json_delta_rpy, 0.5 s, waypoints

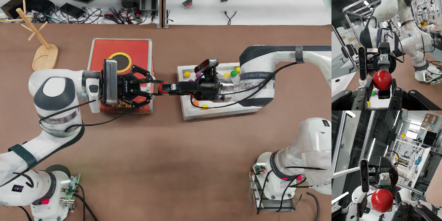R 226 -4 480, -3 98 20, 35 20 -91, 51. L 232 6 475, 0 -98 -19, -94 6 -34, 34. Camera -73 23 1027, 38 -5 -92, -9 -100 2

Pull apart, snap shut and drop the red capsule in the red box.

{"right": {"position": {"x": 14.3, "y": -42.6, "z": -18.8}, "rotation": {"roll": -1.9, "pitch": -1.9, "yaw": 1.7}, "grip": 0.59}, "left": {"position": {"x": 16.5, "y": 27.3, "z": -1.2}, "rotation": {"roll": 1.5, "pitch": 1.2, "yaw": 0.5}, "grip": 0.00}}
